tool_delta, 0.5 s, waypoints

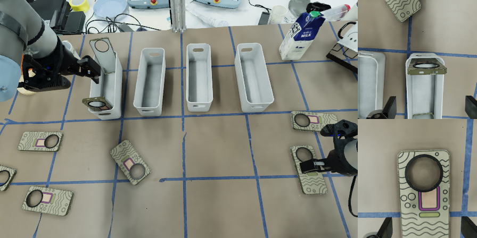R 402 644 109, 0 100 0, 100 0 2, 87. L -305 459 332, -2 99 14, -99 -1 -11, 88. Camera 693, -4 91 42, 100 5 0

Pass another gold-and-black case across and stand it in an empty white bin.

R500501541500500498501 L507483495507495512500
